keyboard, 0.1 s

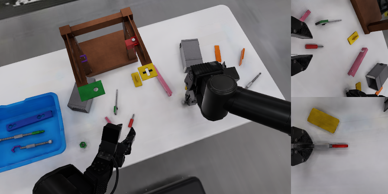R 181 801 284, 0 100 -1, 23 -1 -97, 8. L -71 737 150, 22 71 67, 95 0 -31, 33. Camera 817, 0 94 35, 100 0 0

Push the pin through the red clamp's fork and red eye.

R> r4 x8 L> f4 w2
